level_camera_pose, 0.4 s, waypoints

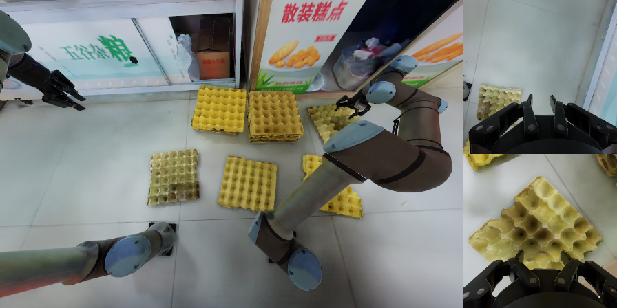R 664 683 494, 0 100 0, -82 0 57, 87. L -614 408 364, 1 100 0, -28 0 96, 44. Camera 759, -2 94 33, 100 2 0
R666671373500600500418500557087 L346602341501600500472500596044

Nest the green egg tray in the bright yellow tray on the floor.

R665678373500600500418500557043 L346602341501600500472500596043
